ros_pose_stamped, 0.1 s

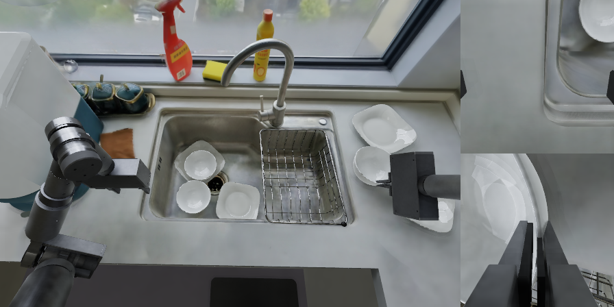R 481 -297 284, 39 1 -92, -92 -2 -39, 2. L 450 417 274, 0 -3 -100, 1 -100 3, 80. Camera 229 131 921, 47 1 -88, 2 -100 0
right_pose: {position: {x: 0.4812, y: -0.2966, z: 0.2843}, orientation: {x: -0.701, y: 0.686, z: -0.137, w: 0.142}}
right_gripper: {position: 0.0017}
left_pose: {position: {x: 0.4502, y: 0.4166, z: 0.2740}, orientation: {x: 1.000, y: 0.005, z: -0.001, w: 0.013}}
left_gripper: {position: 0.0800}

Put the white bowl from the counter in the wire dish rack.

right_pose: {position: {x: 0.4965, y: -0.2441, z: 0.3363}, orientation: {x: -0.727, y: 0.635, z: -0.150, w: 0.214}}
right_gripper: {position: 0.0000}
left_pose: {position: {x: 0.4502, y: 0.4166, z: 0.2740}, orientation: {x: 1.000, y: 0.004, z: -0.001, w: 0.013}}
